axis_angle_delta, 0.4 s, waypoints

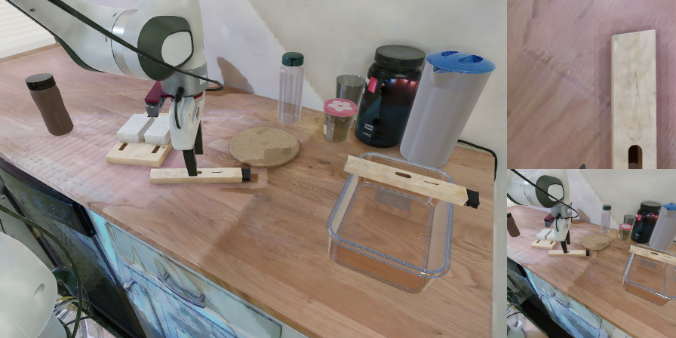R 425 44 61, -1 0 -100, 86 50 -1, 65. Camera 1 -349 468, 68 40 -62, 49 -87 -1

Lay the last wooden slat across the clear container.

position: -0.2 0.5 -4.0; rotation: 0.34 -0.83 -0.44 0.3; gripper: 6.5
